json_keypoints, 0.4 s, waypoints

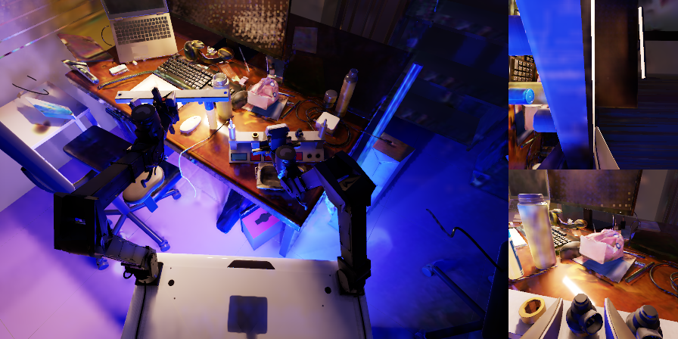R 471 -58 115, 97 25 -5, 25 -97 0, 39. L 460 249 285, 99 -10 -1, 1 1 100, 17. Camera -177 -36 839, 56 3 -83, 5 -100 -1
{"right": {"points": [355.5, -89.0, 120.4, 463.9, -29.9, 114.7, 478.9, -87.1, 114.6]}, "left": {"points": [340.8, 261.0, 286.1, 460.3, 248.8, 304.0, 460.0, 248.5, 267.0]}}

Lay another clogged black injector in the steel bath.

{"right": {"points": [358.2, -89.7, 116.7, 466.5, -30.2, 109.4, 481.8, -88.9, 109.6]}, "left": {"points": [340.8, 261.0, 286.1, 460.2, 248.7, 295.3, 460.1, 248.5, 275.3]}}
